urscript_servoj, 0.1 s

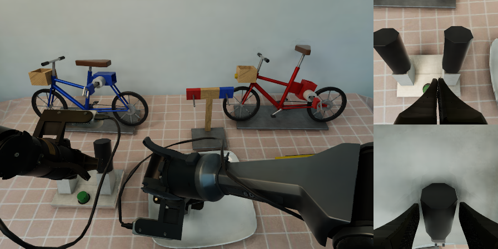R joints 59 122 -85 -24 52 -97, 279 36 30, 32 -7 -95, 16 99 -1, 51. L joints -11 74 -42 5 32 -13, 300 247 130, 48 0 -87, -5 -100 -3, 0. Camera 15 16 541, 70 1 -72, 0 -100 -2
servoj([1.0369, 2.1374, -1.4777, -0.4165, 0.9109, -1.6950]) # right
rq_move(123) # right
servoj([-0.1931, 1.2966, -0.7274, 0.0855, 0.5524, -0.2215]) # left
rq_move(255) # left

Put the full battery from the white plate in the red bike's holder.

servoj([1.0332, 2.1396, -1.4735, -0.4175, 0.9036, -1.6897]) # right
rq_move(121) # right
servoj([-0.1186, 1.3213, -0.7134, -0.0278, 0.5850, -0.0622]) # left
